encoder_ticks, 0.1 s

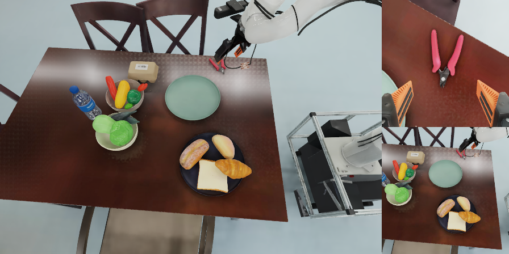R joints -27 -37 -95 -20 -43 53, 646 -424 92, 15 -32 -94, -91 -41 -1, 99. Camera 851 297 797, -2 -45 -89, -100 5 0
1736,1623,965,1819,1562,2649,99

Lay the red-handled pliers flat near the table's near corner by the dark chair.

1734,1594,932,1810,1550,2679,98
